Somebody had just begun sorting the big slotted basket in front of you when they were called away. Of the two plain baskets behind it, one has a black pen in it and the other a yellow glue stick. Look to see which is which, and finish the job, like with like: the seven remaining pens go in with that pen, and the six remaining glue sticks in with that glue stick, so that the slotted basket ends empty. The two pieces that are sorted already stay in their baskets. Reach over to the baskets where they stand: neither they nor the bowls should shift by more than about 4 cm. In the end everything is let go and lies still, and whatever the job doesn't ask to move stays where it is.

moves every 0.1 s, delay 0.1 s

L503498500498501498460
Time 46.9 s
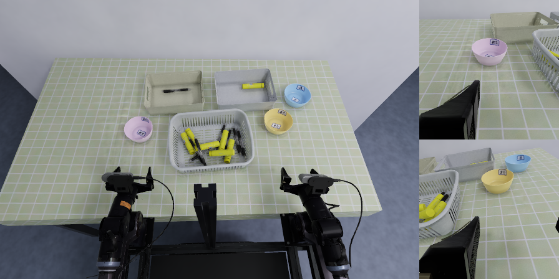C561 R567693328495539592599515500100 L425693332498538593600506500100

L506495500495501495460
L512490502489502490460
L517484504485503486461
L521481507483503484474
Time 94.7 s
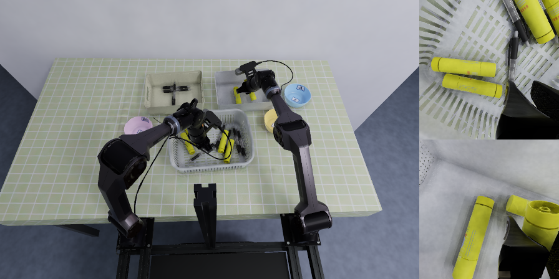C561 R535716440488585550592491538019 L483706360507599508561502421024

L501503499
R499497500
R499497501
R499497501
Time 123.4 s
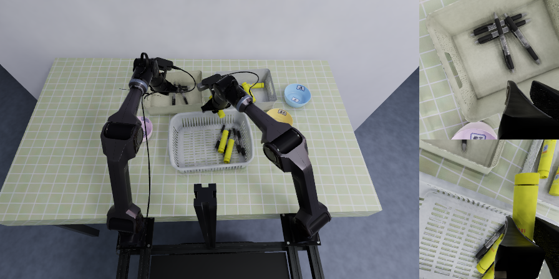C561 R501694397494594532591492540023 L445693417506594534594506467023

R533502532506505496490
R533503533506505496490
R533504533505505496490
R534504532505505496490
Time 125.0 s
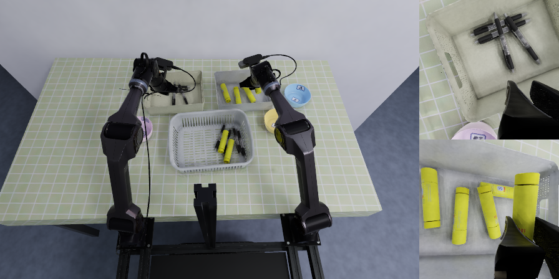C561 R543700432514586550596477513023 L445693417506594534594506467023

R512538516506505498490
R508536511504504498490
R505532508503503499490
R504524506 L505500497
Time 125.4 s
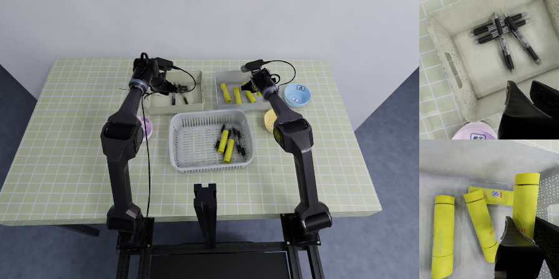C561 R547710437518583553596474507023 L445693417506594534594506467023

R503518504 L511501495
R502513503 L522502490499500500500
R502510502 L532500486
R502509501500500499514 L537498484500500500500
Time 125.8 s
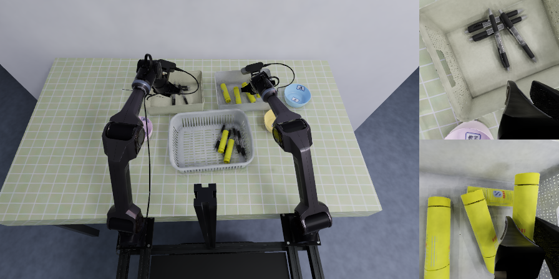C561 R547713438519582554596474506023 L449694414506594533594506467023

R502508501500500499513 L539498483
R502508501500500499508 L538499483500500501500
R502508500 L537499483
R501502499 L537499483500499501500
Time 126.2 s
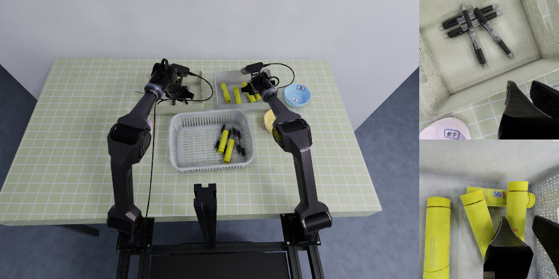C561 R547714438519582555596474506035 L462695409505595531594506467023

R501496497 L536499482499499500500
R501482492496496498500 L536499482
R501470488493491497500 L536500480498499501500
R502461481491487497500 L536501479
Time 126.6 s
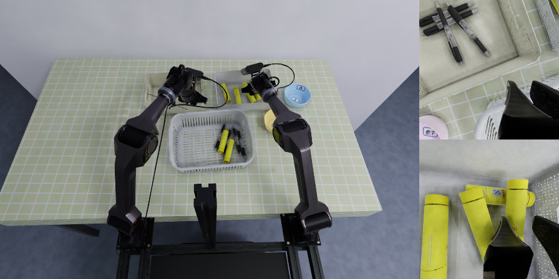C561 R548713437519582553596472508035 L474695403505595531594506467023

R503456478490485498500 L536501480
R505459473490484499500 L536502482
R507465469490483498500 L536503483
R509472464490483499500 L536505482
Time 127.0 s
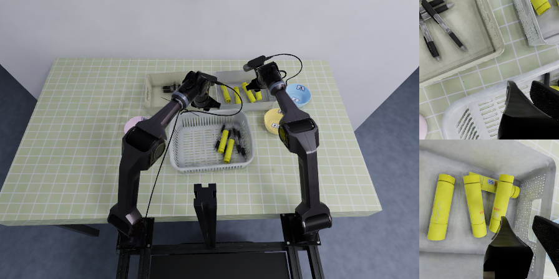C561 R550700431513587547592472526035 L486695397504595530594507467023

R510479460489482499500 L536507482
R510486459489482500500 L534511483498500501500
R510490461490483500500 L531513486
R506493470492487500500 L521511490
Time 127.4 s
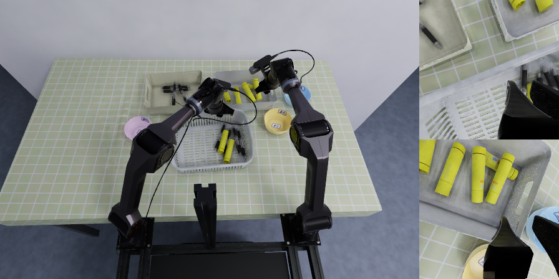C561 R554693420506591540585474545035 L498698391504595530594507467023

R504495475494489501500 L515512492
R503495477494490501500 L511512494499499501500
R503496478495491501500 L510512496
R502496482496493501500 L509510497499500501500
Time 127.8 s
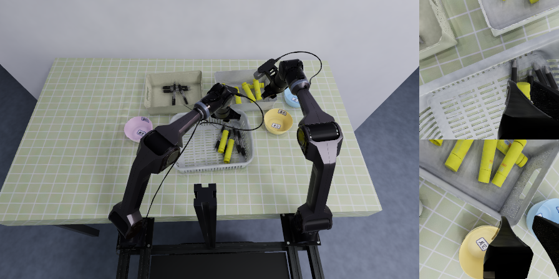C561 R557692412502594535579477556035 L504702388502596528594507467023

R501496484497494502500 L507509499
R500497486497495502500 L505507500
R500497486497495502500 L503508500500500501500
R500497487497495501500 L503508500
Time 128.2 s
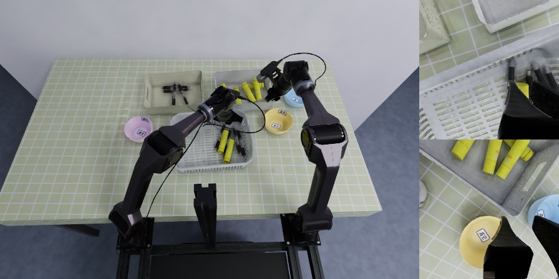C561 R558691409500594533576479561035 L505705388501596527594508467023

R499497489497496501500 L504506500
R498497489497496502500 L504505501
R498497489497496502500 L503506501
R498498491497497502500 L502505501
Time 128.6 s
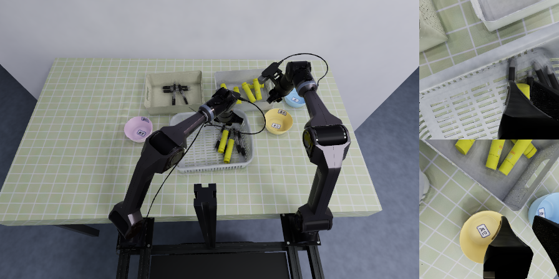C561 R559690407499595531574480564035 L506707388501596526594508467023

R497498493498498501500 L502503500
R496498494 L501503499
R496498494 L501503499
R496498495 L501503499
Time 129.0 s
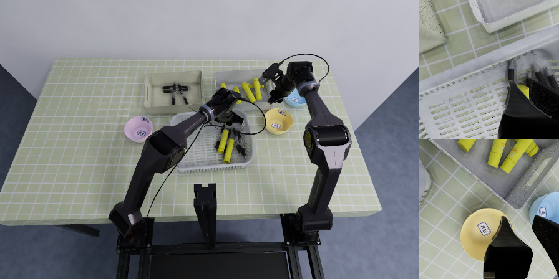C561 R559690406498595530573481565035 L506707388501596527594508468023

R496498496 L501503499
R497499497 L500503499
R498499498 L500502499
hold
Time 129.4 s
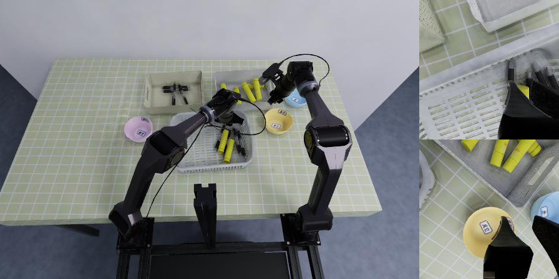C561 R559690405497595530573482566035 L506708388501596527594508467023

hold
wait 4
L500505501498499501500
L499510501497499501500
L498518502496499502500
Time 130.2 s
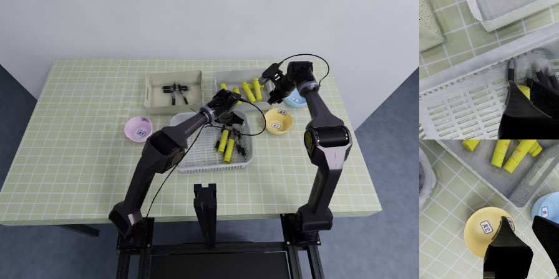C561 R558690405497595530573482566035 L506709388500596527594509467023

L497523503494499503500
L497523505495498502500
L496521504496499501500
L497515503
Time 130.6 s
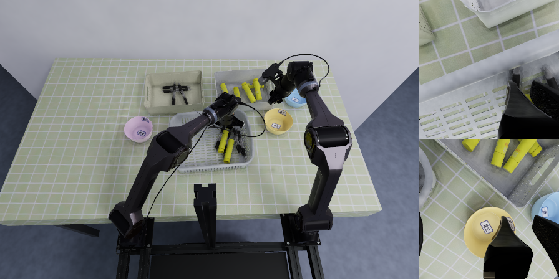C561 R558690405497595530573482566035 L506717389497597523594510468023

L498512503
L499509503
L499507503
L499504502
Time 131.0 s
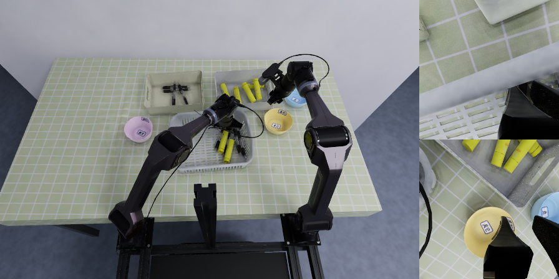C561 R558690405497595530573482566035 L505721390496597522594511468023

L499503500
L499502500499500499483
L499502500499499499483
L498501500498499500493
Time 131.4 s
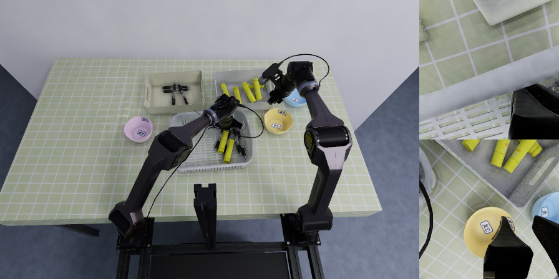C561 R558690405497595530573482566035 L506721390497597523594510468011

hold
L499496500
L499493499
L499482499501500499490
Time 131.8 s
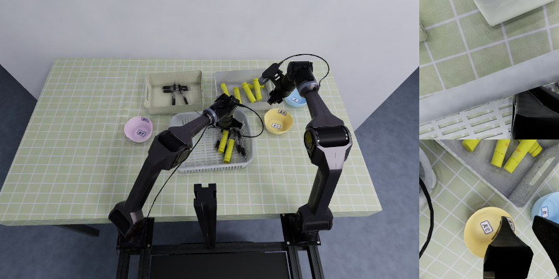C561 R558690405497595529573482566035 L506721390497598522594510468010

L499472500502500498490
L499461499503501495491
L498454498503501494491
L497452496503501493491
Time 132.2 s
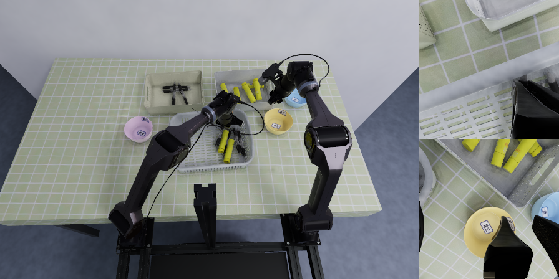C561 R558690405497595529573482566035 L506714390500597524594508468010

L496453495504501492491
L495456494504501492491
L497457495504501492491
L499466497504501493491
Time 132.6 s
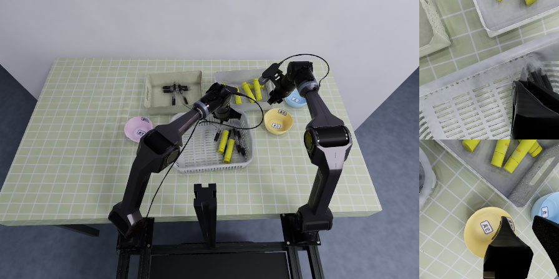C561 R558690405497595529573482566035 L505701389508596527595501467010

L499473498504501494491
L499484499502500496491
L500490500
L500492500
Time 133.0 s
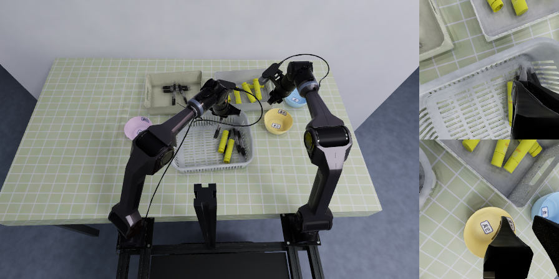C561 R558690405497595529573482566035 L504695388513595529594498467010

L500493500
L500493500
L500492500
L500493500
L500495500
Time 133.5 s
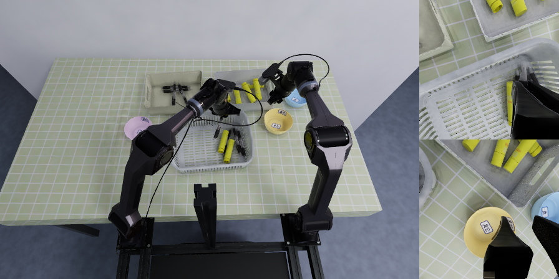C561 R558690405497595529573482566035 L504694388514595530594497467010

L500497500
hold
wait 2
L498495503501501501491
L495490505
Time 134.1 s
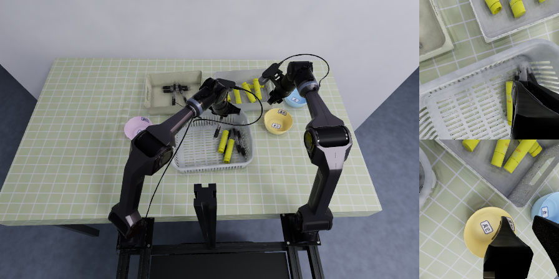C561 R558690405497595529573482566035 L504693388514594530594496467010

L485488513502501501491
L475489520503502502491
R496501496499502501505 L468493525504502503491
R492501492499504501505 L467495527504502503491
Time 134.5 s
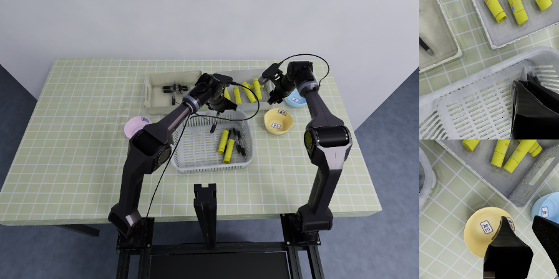C561 R558690404497596529573482566036 L500690393514594532594498465009

R483502482497509502500 L468497528504502502491
R476502476497513503500 L469498529504502502491
R473502473497515502500 L470500529504503502491
R473502473497516502500 L471502530504503502491
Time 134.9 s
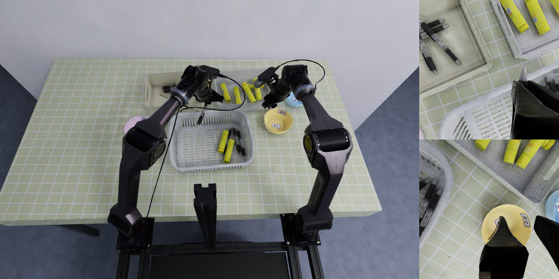C561 R552690398496597525579487560040 L488688402512593536593502464009

R474501474498517501500 L471505530504503502491
R475501474498517501500 L470505531504503502491
R475502474498517501500 L470505531504503502491
R475502474498517501500 L470504531504503502491
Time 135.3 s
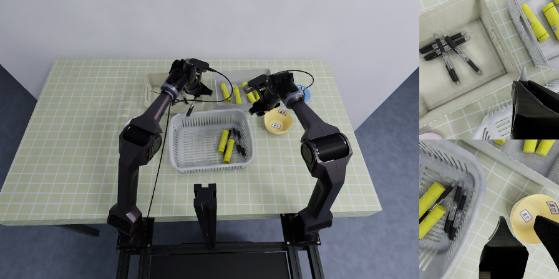C561 R542691388499598521588491547040 L478688411511591539592506461009

R475502473498517501500 L471504530504502502491
R475502472498517500500 L470505530504502502491
R475503471497518500500 L470505529505502502491
R475503471497518500500 L469506529506503502491
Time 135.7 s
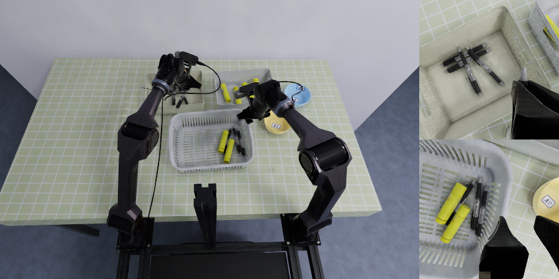C561 R532691378501598518595493531040 L468687421510589544591509459009

R476503471498518500500 L470505530508503501491
R476503471498517500500 L470504531510502501491
R476503471499517500500 L470504532510502501491
R476504471499517501500 L470506532510502502491
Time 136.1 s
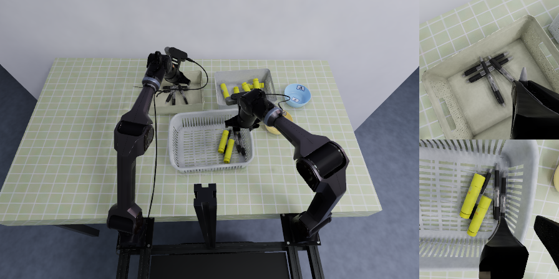C561 R522692368503599515599495513040 L457688430510586551590514458009

R476506471499517501500 L472514529508502502491
R476507472498518500500 L474522527506502503491
R477511473498517499500 L482532521503502502491
R480514476498516499500 L489536515
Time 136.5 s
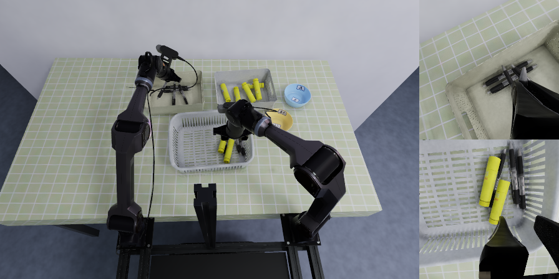C561 R512693358503599513600497496040 L448692439510582557588520457009

R488514484498512498500 L496530509500501501491
R493518489497511497500 L499529504497500501491
R495519492497510496500 L500528502495500501491
R496519493497509496500 L500526501495500501491
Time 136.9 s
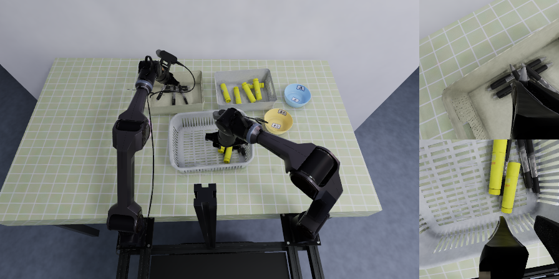C561 R507696352505599510598497483040 L446700442509582557587521456009

R497516495498507496500 L500521500495500501491
R499515497498505496500 L501517499496500501491
R500514499499504497500 L500515499497500500491
R501514500499503497500 L500515499
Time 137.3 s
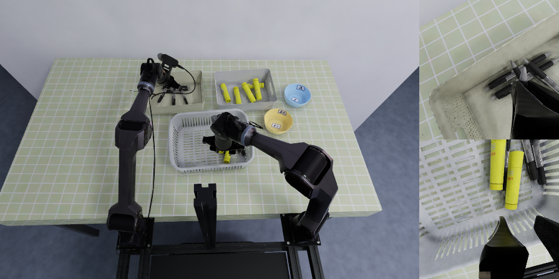C561 R505700350507599507597495476040 L446706442509584554587519455009

R501514500499503497500 L500516500497500501491
R502512500499502497500 L500516500
R502512501499502497500 L500515500
R501512502 L500513499
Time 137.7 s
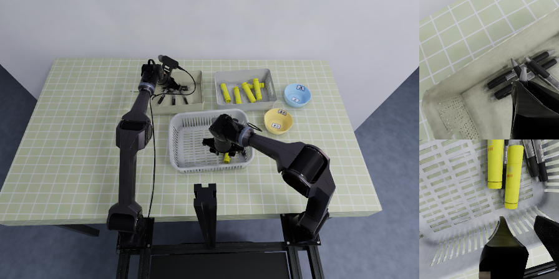C561 R505702349509599505596492474040 L446708442509585552587519455009

R501510502 L501510499
R501508502 L501510499
R501506502 L500509500
R501506502 L500508500
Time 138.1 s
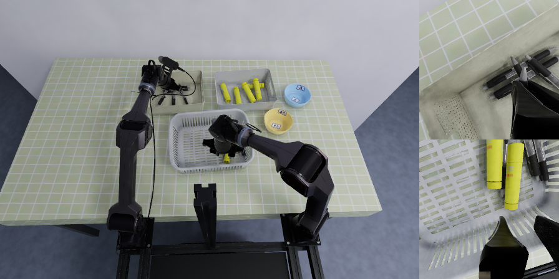C561 R506704349510599505596491474040 L446709442509585552587518455009

R501506503 L501508500
R500505503 L501508500
R500504502 L500506500
R501503502 L499505500
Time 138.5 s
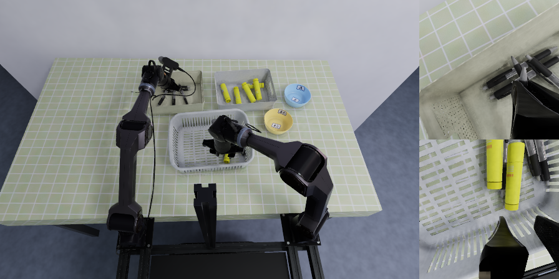C561 R506705349511599504596491473040 L446710442509585552587518455009

L499504500
L500502500
hold
hold
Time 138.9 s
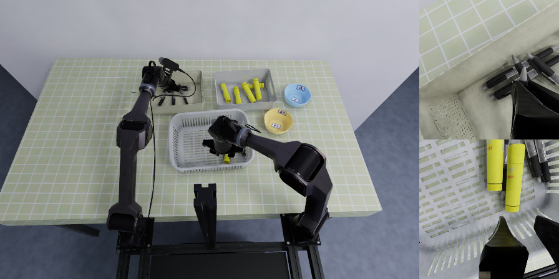C561 R506705349511599505596491473040 L445711442509585551587518455009

hold
R501505500498500498500 L500500500500499499514
R502511500496499496500 L500499500500499499513
R503521500494499494500 L500499500500500500509
R503526501494499493500
R504524500494499494500 L500494498
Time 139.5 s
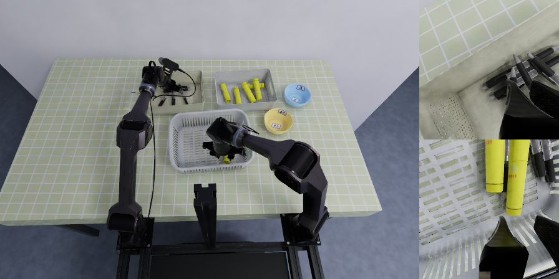C561 R506711349516599501595485474040 L445711442508585551587518455021

R505522500495499495500 L500488497
R504516501496499497500 L500479492497494497500
R503513501497500498500 L500470487495489493500
R501509501 L500465481494484490500
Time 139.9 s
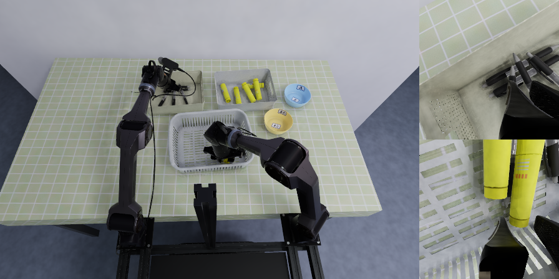C561 R508719348522597496594478475040 L445710441508586550589516458021

R500506501 L500464477494481489500
R500503501 L501468473493480489500
R500502501 L501476469491480489500
R501502500499500500474 L501483466491480490500
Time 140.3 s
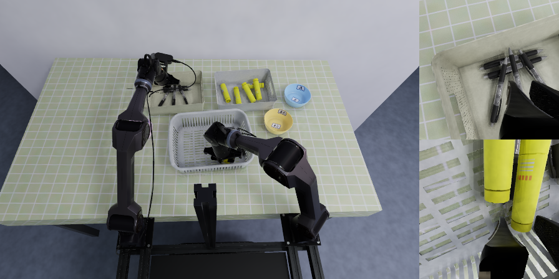C561 R508720348523597495594477475040 L445699434508589546597503477021

R501501500499500500474 L502486465491480490500
R501500500499500500486 L502488467492481491500
R501499500499500500490 L503489469493482492500
R500495500500500501490 L502491474494485494500
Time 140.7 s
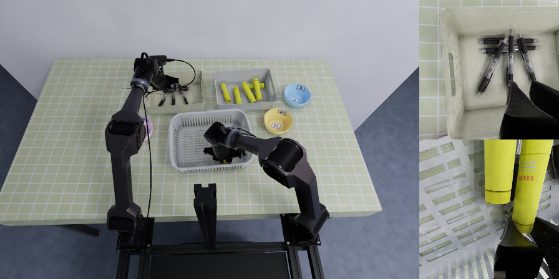C561 R508720349523597495594477475024 L445695424507592539600492500021

R500491500500500501490 L502493478495488495500
R499479500502499504490 L502495483496492497500
R499467500505499506490 L502496487497495498500
R497457501506499509490 L502496491498498499500
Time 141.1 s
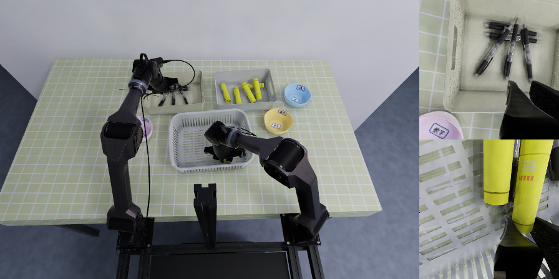C561 R508718349521598496595479475024 L445694418507593536598487514021

R497456501505500510490 L501496494
R499464500503500508490 L501496495
R499470499503500507490 L501497495
R498474499503499507490 L501497496
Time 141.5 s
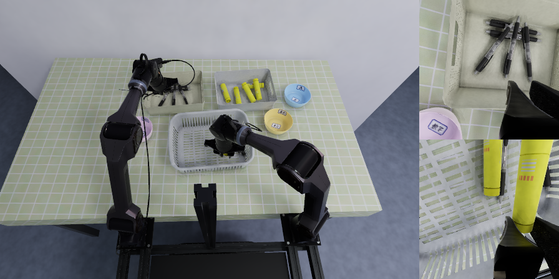C561 R507707351512599503596489475024 L445694417507593536598487515021

R497475500503499507490 L501497496
R497479500503500506490 L501499498
R497482499503500505490
R497484499502500505490
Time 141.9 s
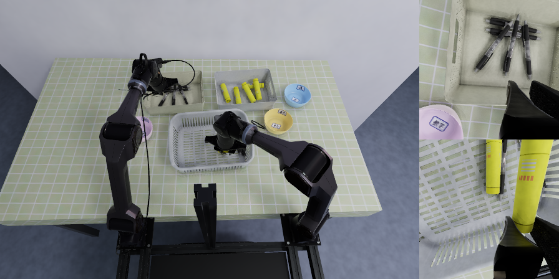C561 R507701351507600506597495475024 L445693416507593535598487515021

R498485499502500505490
R498485499502500505490
R498484499503499505490
R497486500502499505490
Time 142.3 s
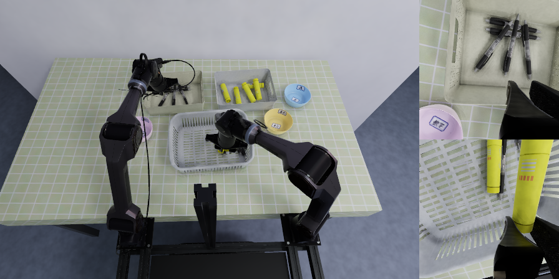C561 R507699351504600507597498475024 L445693416507594535598487515021

R497489500502499504490
R497492499501500503490
R497492499
R497493499
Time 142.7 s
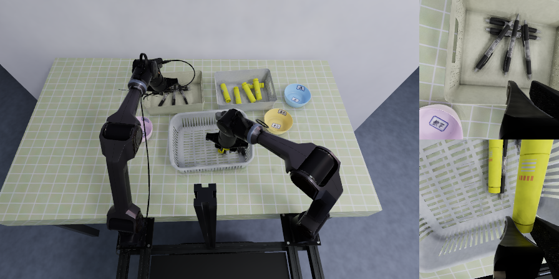C561 R507697351502600508597500475024 L445693416507594535598487515021

R497493499
R498494499
R498496500
R499497500
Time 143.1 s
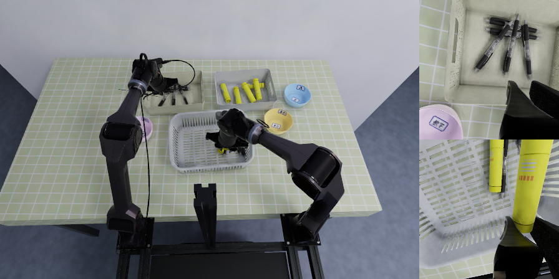C561 R507696351500600509597502475024 L445693416507594535598487515021

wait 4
R501499506501502501490
R502499513502505501490
R505498526503511502490
R507499536504515504490
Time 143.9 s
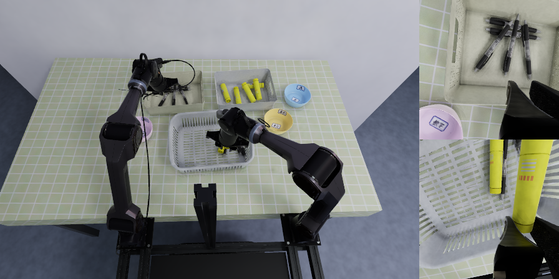C561 R507695353499600510596503473024 L445693416507594535598487515021

R510501543504518504490
R510503545504519504490
R510503545503519504490
R511502545503519504490
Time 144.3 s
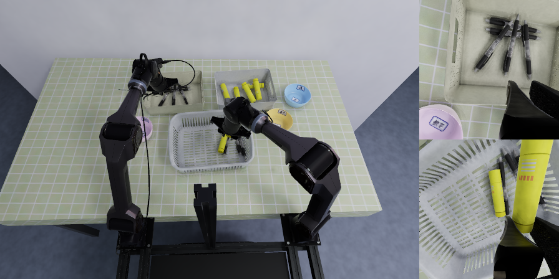C561 R509694365496599515589510455024 L445693416507594535598487515021

R511502545504519504490
R511502545504519505490
R511503545504519505490
R512503545503519505490
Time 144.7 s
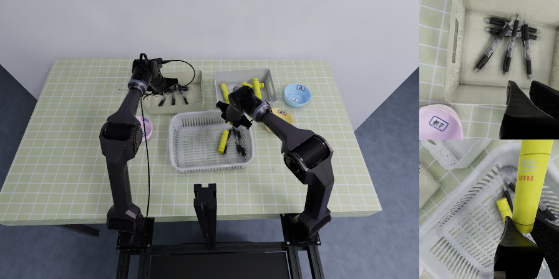C561 R513694380494598520577517438024 L445693416507594535598487515021

R511503545503519505490
R511502544503518506490
R511503544502518506490
R512503543502518506490
